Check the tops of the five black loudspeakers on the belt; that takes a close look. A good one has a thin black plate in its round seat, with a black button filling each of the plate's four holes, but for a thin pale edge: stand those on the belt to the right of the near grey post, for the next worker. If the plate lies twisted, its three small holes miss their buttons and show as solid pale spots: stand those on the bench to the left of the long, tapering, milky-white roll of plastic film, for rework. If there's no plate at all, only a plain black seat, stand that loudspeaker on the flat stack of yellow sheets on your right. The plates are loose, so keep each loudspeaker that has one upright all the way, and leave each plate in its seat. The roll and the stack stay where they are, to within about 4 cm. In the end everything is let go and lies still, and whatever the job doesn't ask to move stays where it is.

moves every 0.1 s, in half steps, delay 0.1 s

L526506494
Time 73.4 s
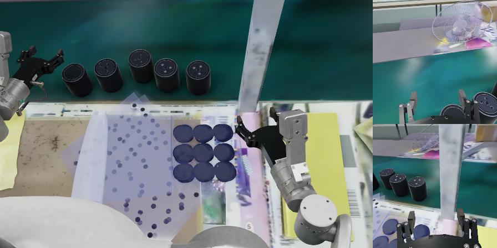C562 R533671346475524594597502526071e522651207 L404673401520526595598500479071e383669261

L551512490496500500500
L591520481492502501500
L611522477490502501500
L626526474488504501500e534504503
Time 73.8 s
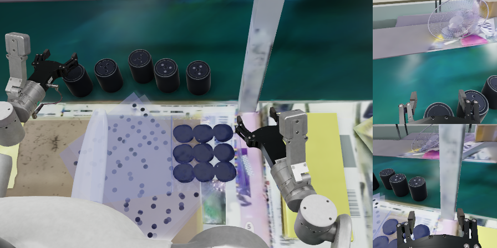C562 R533671346475524594597502526071e522651207 L416676399519529594598501479071e388670260

L628526474488504501500e531502512
L628526474486506503500
L628526474484504503500
Re500500500 L577512486492502501500e518498521
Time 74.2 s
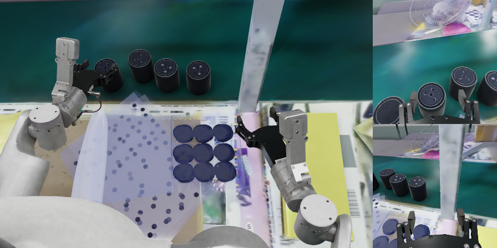C562 R533671346475524594597502526071e522651207 L441682393520539590597501478071e396670262

L579512486494504500500e512498525
Re500500500 L546510494e502498522
Re500500500 L532502496e495498516
L550510492494500502500
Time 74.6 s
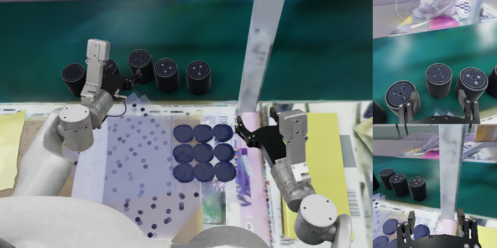C562 R533671346475524594597502526071e522651207 L454684391522543588597500476071e401670266

Re500500500 L551512490494500502500e514496521
L579510484494504498500e522494524
Re500500500 L544510495e508496521
Re500500500 L528502496e495498516
